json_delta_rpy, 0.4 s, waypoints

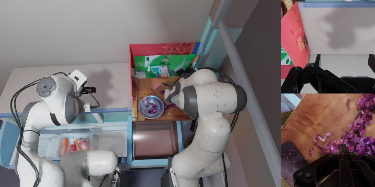R 459 -260 22, -2 0 -100, 75 67 -1, 0. L 345 314 405, 48 0 -88, -3 100 -2, 87. Camera -102 -1 1136, 51 2 -86, 0 -100 -2

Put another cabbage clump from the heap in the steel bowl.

{"right": {"position": {"x": 4.2, "y": 0.2, "z": -0.8}, "rotation": {"roll": -0.4, "pitch": -1.2, "yaw": 0.3}}}
